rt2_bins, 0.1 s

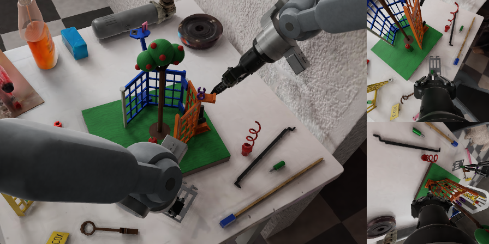R 574 -167 116, 14 53 -84, -46 79 42, 0. L 360 37 59, 17 -22 -96, -79 -62 0, 10. Camera 66 184 845, 51 -28 -81, -38 -92 8

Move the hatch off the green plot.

0 128 128 128 128 128 128 255 121 125 125 129 128 136 255
